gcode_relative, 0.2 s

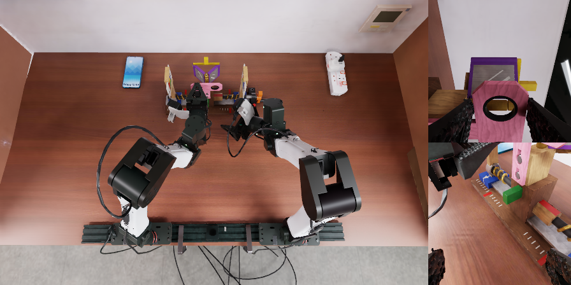R 395 -51 110, 45 77 -45, 85 -52 -4, 79. L 469 62 177, 100 2 0, 0 1 100, 43. Camera 38 5 903, 31 0 -95, 0 -100 0

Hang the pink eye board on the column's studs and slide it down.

T1 G91 G1 X0.0 Y0.0 Z0.0 A0.0 B0.0 C0.0 S77.8
T2 G91 G1 X0.6 Y0.1 Z-0.1 A0.0 B0.0 C0.0 S0.0
